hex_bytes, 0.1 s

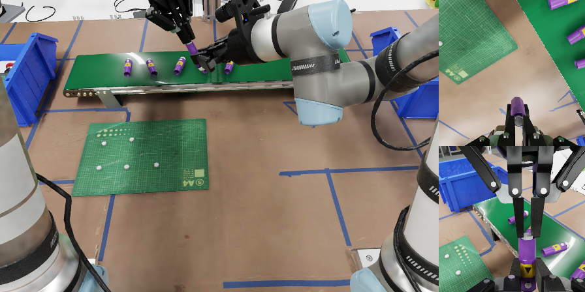R -48 430 623, -73 50 46, 53 0 85, 18. L -71 391 637, 42 87 -26, 53 0 85, 10. Camera 631, 0 76 65, 100 1 0

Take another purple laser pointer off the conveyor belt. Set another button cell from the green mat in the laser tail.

800800800800800800FFE7FC8047FE800800800FFF
